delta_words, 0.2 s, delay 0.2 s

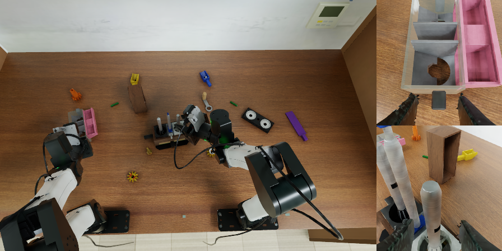R -15 758 373, -78 35 52, 55 0 83, 41. L -391 817 317, -22 68 69, 95 0 30, 38. Camera 878, 1 90 43, 100 -2 0

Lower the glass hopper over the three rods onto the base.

R right 18 up 9 near 15 ccw 1 open 1 L right 2 down 21 near 3 tipnear 2 tipright 1 open 1
